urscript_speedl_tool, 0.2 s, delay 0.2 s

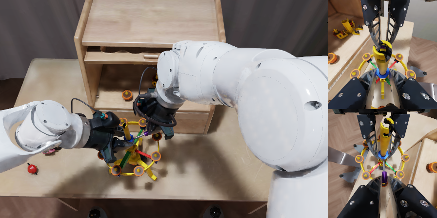R -41 653 324, -33 94 -11, -34 -1 94, 12. L -103 662 300, 61 76 23, 36 -1 -93, 27. Camera 861, 0 85 52, 100 0 0

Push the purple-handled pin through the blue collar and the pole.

speedl(in_tool([-0.001, 0.001, 0.001, 0.00, 0.02, 0.01]), a=5) # right
rq_move(255) # right
speedl(in_tool([-0.006, -0.004, 0.000, 0.01, -0.02, -0.01]), a=5) # left
rq_move(255) # left
